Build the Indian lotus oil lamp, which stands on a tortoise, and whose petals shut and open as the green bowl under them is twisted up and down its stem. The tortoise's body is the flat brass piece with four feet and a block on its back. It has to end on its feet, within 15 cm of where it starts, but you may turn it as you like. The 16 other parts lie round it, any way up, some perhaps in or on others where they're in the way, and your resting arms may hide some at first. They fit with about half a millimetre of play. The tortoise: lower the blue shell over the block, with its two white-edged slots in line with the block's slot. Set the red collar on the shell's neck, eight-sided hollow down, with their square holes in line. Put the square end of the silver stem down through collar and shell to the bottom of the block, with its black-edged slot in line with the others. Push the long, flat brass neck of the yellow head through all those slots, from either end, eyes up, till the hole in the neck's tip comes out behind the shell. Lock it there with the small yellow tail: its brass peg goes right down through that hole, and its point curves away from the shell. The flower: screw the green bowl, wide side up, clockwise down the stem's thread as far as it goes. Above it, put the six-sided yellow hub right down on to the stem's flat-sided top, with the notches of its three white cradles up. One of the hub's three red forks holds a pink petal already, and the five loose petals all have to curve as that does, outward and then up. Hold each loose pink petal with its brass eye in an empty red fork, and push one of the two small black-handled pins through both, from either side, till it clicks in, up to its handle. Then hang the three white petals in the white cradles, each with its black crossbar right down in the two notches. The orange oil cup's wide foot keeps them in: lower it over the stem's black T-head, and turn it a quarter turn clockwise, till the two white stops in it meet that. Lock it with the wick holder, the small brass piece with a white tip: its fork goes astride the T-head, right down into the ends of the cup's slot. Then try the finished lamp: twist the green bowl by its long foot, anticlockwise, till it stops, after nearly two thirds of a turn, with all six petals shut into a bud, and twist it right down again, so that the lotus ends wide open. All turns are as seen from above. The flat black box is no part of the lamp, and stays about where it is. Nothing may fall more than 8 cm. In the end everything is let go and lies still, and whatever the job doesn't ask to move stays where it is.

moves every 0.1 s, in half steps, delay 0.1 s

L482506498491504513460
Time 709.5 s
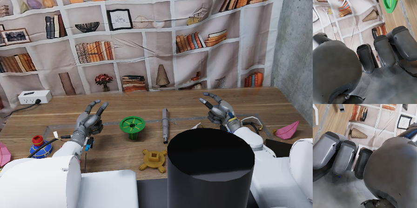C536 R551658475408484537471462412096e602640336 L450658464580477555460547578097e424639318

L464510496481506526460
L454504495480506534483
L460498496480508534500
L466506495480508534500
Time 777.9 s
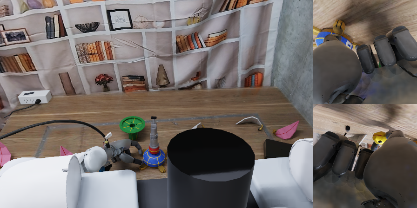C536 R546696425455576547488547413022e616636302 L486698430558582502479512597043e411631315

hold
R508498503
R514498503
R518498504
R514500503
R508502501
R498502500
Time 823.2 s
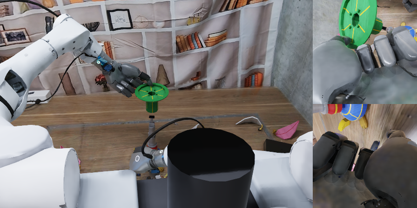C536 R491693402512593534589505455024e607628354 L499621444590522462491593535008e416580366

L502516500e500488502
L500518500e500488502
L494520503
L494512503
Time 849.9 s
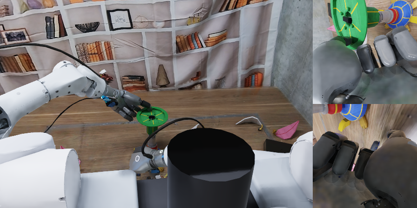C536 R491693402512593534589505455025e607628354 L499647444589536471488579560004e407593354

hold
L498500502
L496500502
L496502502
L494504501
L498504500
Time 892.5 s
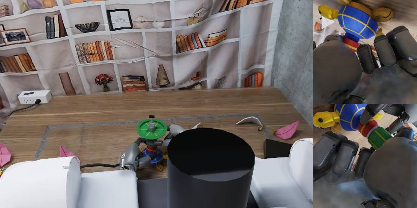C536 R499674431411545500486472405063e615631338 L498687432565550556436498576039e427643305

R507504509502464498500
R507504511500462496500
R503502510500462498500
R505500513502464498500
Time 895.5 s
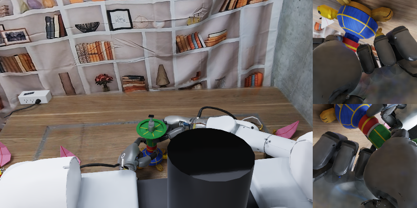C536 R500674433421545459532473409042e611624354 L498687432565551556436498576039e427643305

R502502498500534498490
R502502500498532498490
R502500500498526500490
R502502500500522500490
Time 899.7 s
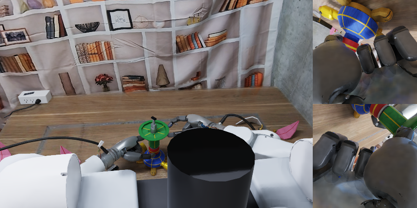C536 R517666434411545490496473404063e628617338 L499687430587550500501499600039e416631326

L486498519500532502490
L488498521502516502490
L488498521
L491498513502498502526
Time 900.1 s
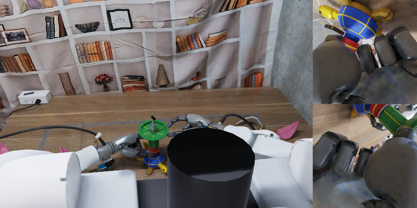C536 R517666434411545491496473404063e628617338 L499687431585550484519499598039e423630339

L491498511502498500526
L491498511500498500523
L495498508500498500505
L497496506
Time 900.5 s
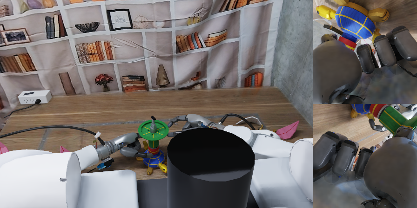C536 R517666434411545491496473404063e628617338 L498687432585550485518499598059e423629339

L498496502
hold
L485492507
L473486509
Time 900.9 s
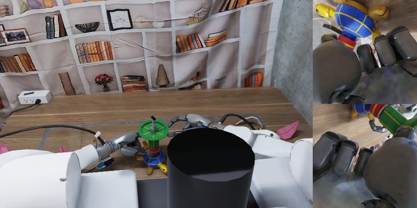C536 R517666434411545491496473404063e628617338 L498686432585550485518499598059e423629339

L465480511
L465480511
L477486506
L481488504
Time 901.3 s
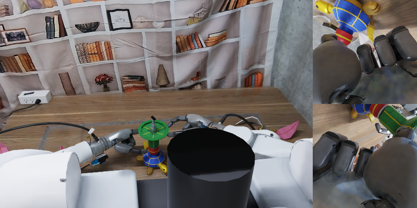C536 R517666434411545491496473404063e628617338 L492683433585550485518499598059e421628340

L484488502
L484488502
L486488501
L486490501
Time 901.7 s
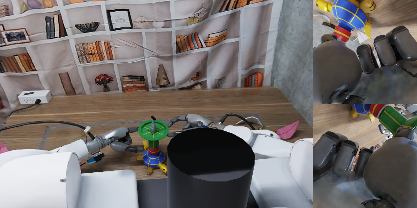C536 R517666434411545491496473404063e628617338 L489682434585550485517499598059e419627340

L486490503
L486490503
L490492503
L496496502
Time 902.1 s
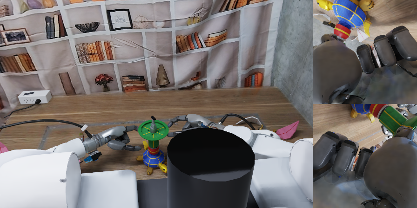C536 R517666434411545491496473404063e628617338 L486680434585550485518499598059e418626339

hold
hold
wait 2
R495506489500506504500 L505500490500486500500
R488510481501514510500 L508504481500472500500
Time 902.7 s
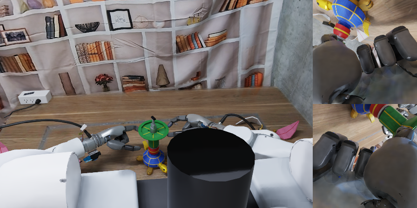C536 R517666434411545492495473404063e627618337 L486680435586550488515499599059e417626337

R485516470501514514500 L512510461498470500500
R489518471499514514500 L518510458498470500500
R496514481499508508500 L516506463498468500500
R497508488 L516506465498468498500
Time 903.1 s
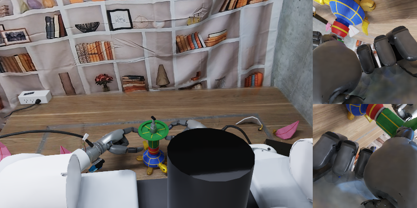C536 R515668430407537501488473404063e626621333 L487680432586550509491498600059e408625321

R500504496 L516506465498470498500
R502504498 L514506465498470500500
R502504498 L511504475500482500500
R502504500 L512502479500486500500
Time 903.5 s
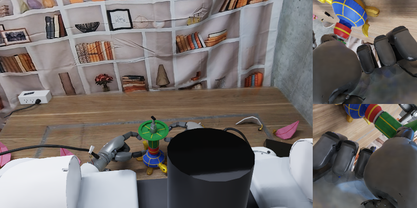C536 R514668429407536501488473404063e626622332 L488680427582550527470498595059e406626310

L505502486500478500500
L514500481498478498500
L514504479498476498500
L508502481500472498500
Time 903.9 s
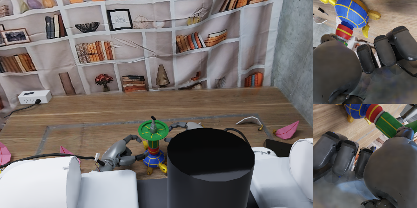C536 R515668429407536501488473404063e626622332 L489680425577550539456498590059e407628305

L508502483498482498500
L507504489498494500500
hold
hold
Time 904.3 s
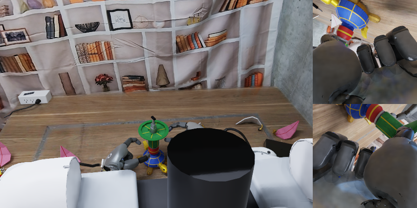C536 R515668429407536501488473404063e626622333 L490680423573550547446499584059e410631302

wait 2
R490502503498486500500 L519510514
R479506506498472500500 L537520528
R492502515502482500500 L528516521
R494504516502482500500 L519512514500500498500
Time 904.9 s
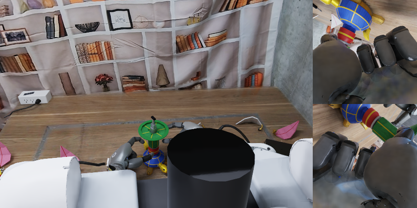C536 R512669429407536490499472404063e624622336 L494682426573549547446499584059e414634304

R481512506500472500500 L519514514
R480510514500468498500 L523514512
R484510518500468498500 L519512512
R486508519500468498500 L517514510
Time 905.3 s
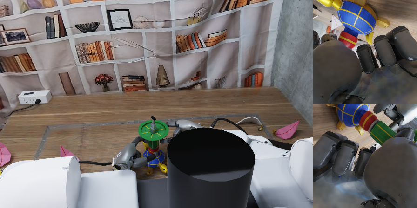C536 R507671430411536471520472406063e619624343 L497684428573549548446499584059e418637307

R488510515500468498500 L517514508
R497506512502484500500 L512510503
R499504512502484500500 L504504500
R494506501500472498500
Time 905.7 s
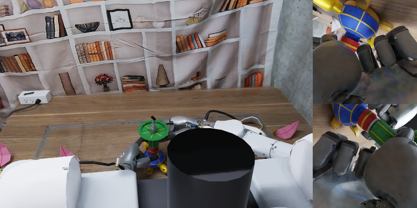C536 R505672431418536454538473411064e611625353 L500686430573549548446499584059e420639308

R491502507500468498500
R495504512500470498500
R497510510500472498500
R497512508500474498500
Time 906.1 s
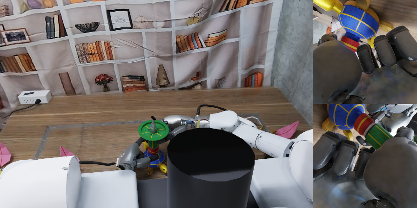C536 R502672429432536436558473423064e598625364 L500686430573549548446499584059e420639308

R503510510500482498500
R507508513
R511506513
R507502507500502500463 L500500500500498500460
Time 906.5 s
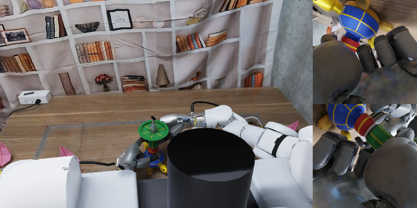C536 R501673430440536429566473430064e582622373 L500686430573549548446499584059e420639308

R502500502500502500463 L500500500500498500460
R502498502500502500488e506502499 L502500498500500500464
R500498502500500500490 L502500500500500500464
R500498502500500500490 L500502500500500500464
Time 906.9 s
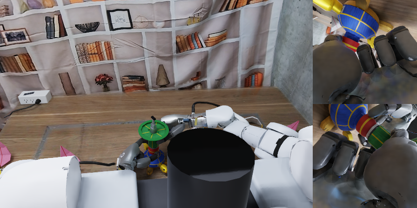C536 R501674430439536429565472430041e582622373 L500686430573549548446499584039e420639308

R500500502500500500490
hold
hold
hold
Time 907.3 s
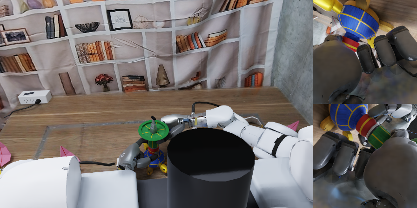C536 R501674430439536429566472430041e582622373 L500686430573549548446499584039e420639308

hold
R502500500500516500490
R504502502500532500490
R505500494500540500490
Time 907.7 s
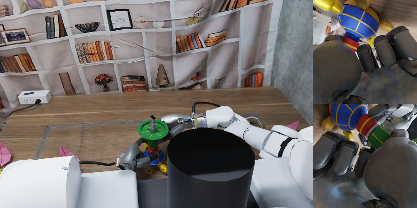C536 R501674431435536433561472426041e588623369 L500686430573549548445498584039e420639309

R503500492500540500490
R503500494500536500490
R502500496500536500490
R502498496500538500490
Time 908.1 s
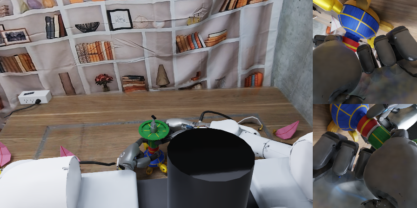C536 R501674430419536454538473412041e609627353 L500686430573549548445498584039e421639309

R502498496500538500490
R502498496500536500490
R502498496500536500490
R500498496500534500490
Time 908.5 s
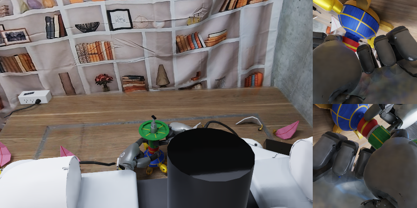C536 R501674430410536477513472405041e616628342 L500686430573549548445498584039e421639309

R498496496500532500490
R498496498500526500490
R500498498500520502490
R500498498500518502490
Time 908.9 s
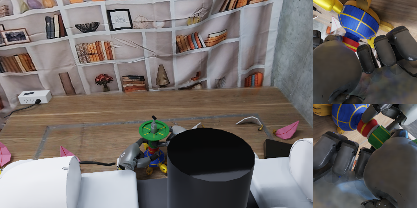C536 R501674430407537497493472404041e617631336 L500686430573549548446498584039e421639309

R500498500500520500490
R500498500500520500490
R500498500500518500490
R500498498500518500490
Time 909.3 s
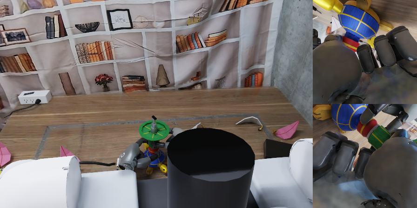C536 R501674429407537509480472406041e615633332 L500686430573549548446499584039e421639308

R500500500500500500490
R500500500500500500490
hold
hold
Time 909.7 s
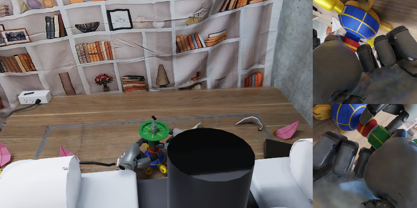C536 R501674429408537513476472407040e614635331 L500686430573549548446499584039e421639308

hold
hold
R500500502500500500529
R500500500500500500529
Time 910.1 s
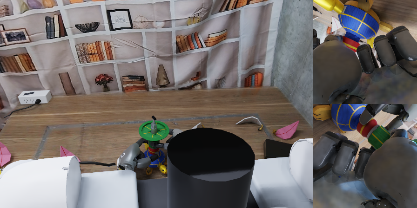C536 R501674429408537513475472407044e613635331 L500686430573549548446499584039e421639308

R500500500500500500515
hold
hold
hold
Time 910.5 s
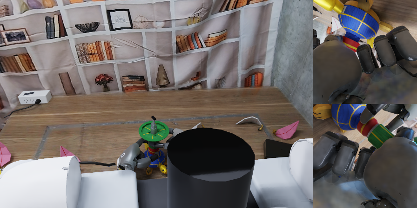C536 R501674430408537514475473407063e614634331 L500686430573549548446499584039e421639308

hold
R502502500500484502500
R506502501500466502500
R517504512502462498500
R515502514502464498500
R507500509502464498500
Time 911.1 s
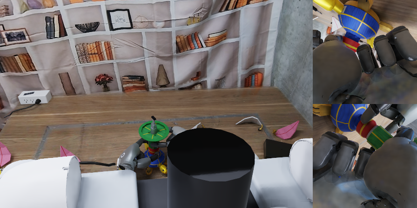C536 R501674429407536492498472404063e617630336 L500686430573549548446499584039e421639308

R505502509502464498500
R505502511500462500500
R505502511500462500500
R507502513502464498500
